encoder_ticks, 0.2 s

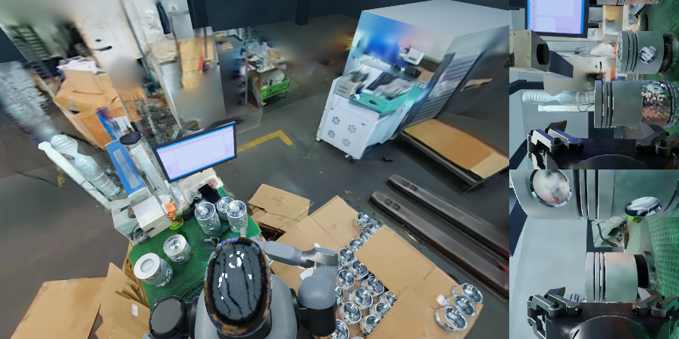R joints -24 65 -49 88 125 -19 -16, 355 244 108, 9 100 1, 0 1 -100, 102. L joints 153 -75 -27 -128 52 25 -66, 109 372 182, 86 50 0, 0 0 -100, 103. Camera -84 -33 1177, 66 -3 -75, -7 -100 -2
1776,2785,1493,3055,3467,1833,1866,102,3786,1191,1740,587,2640,2337,1294,103

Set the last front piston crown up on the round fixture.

1773,2770,1493,3071,3470,1831,1867,103,3786,1191,1740,587,2640,2337,1294,103
